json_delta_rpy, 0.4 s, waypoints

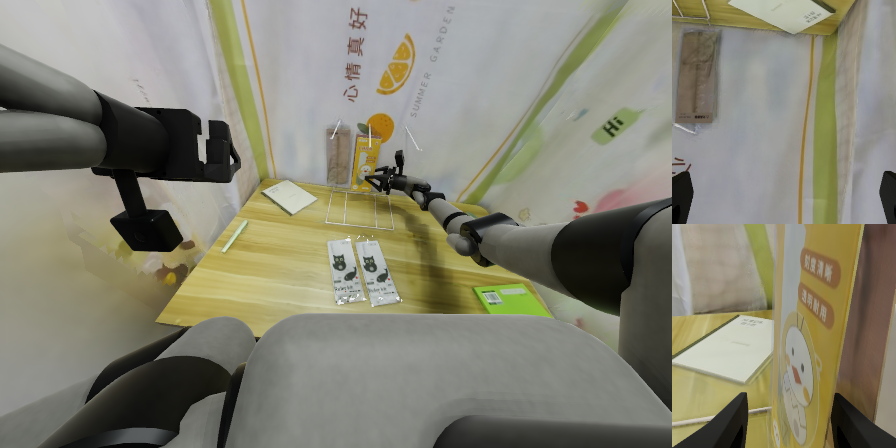R 685 -89 127, 34 94 0, 94 -34 0, 40. L 320 241 362, 79 -2 -61, 2 100 -1, 89. Base. Camera 63 58 502, 70 -4 -72, -1 -100 5

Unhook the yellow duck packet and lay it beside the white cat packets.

{"right": {"position": {"x": 3.1, "y": -4.8, "z": 1.9}, "rotation": {"roll": 0.3, "pitch": -0.2, "yaw": -0.9}, "grip": 0.00}, "left": {"position": {"x": 0.1, "y": -0.1, "z": -0.2}, "rotation": {"roll": 0.0, "pitch": 0.0, "yaw": -0.1}}}
